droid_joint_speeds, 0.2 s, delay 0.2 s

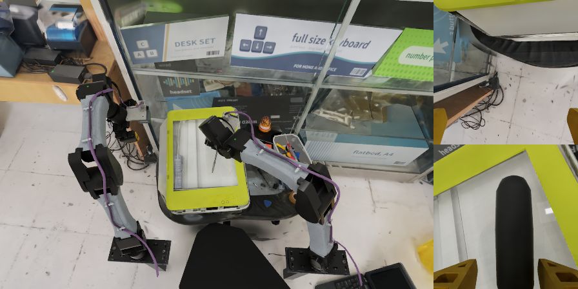R joints 52 116 103 -42 26 57, 376 49 189, 66 14 -74, -13 -95 -30, 44. L joints 16 113 114 -83 22 98, 401 358 211, 23 -33 -91, -97 -14 -20, 93. Camera -154 29 995, 53 3 -85, 5 -100 0

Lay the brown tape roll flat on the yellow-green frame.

[-0.09, -0.24, 0.13, -0.46, -0.13, -0.13, 0.25, 0.00, 0.00, 0.00, 0.00, 0.00, 0.00, 0.00]
